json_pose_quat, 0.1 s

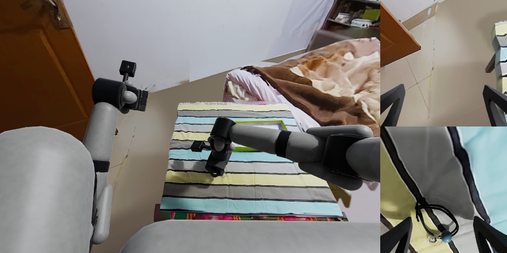R 456 -50 17, 0 0 -100, 90 -43 0, 68. L 596 274 244, 75 12 -65, -2 -98 -21, 89. Base. Camera 66 59 659, 69 0 -72, 1 -100 1
{"right": {"position": [0.456, -0.050, 0.017], "rotation": [0.000, -0.844, -0.536, -0.002], "gripper": 0.068}, "left": {"position": [0.596, 0.274, 0.244], "rotation": [0.092, -0.906, 0.053, -0.410], "gripper": 0.089}, "base": [0.000, 0.000, 0.000]}

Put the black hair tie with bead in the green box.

{"right": {"position": [0.457, -0.050, 0.016], "rotation": [0.000, -0.844, -0.536, -0.003]}, "left": {"position": [0.596, 0.274, 0.243], "rotation": [0.092, -0.906, 0.054, -0.410]}}
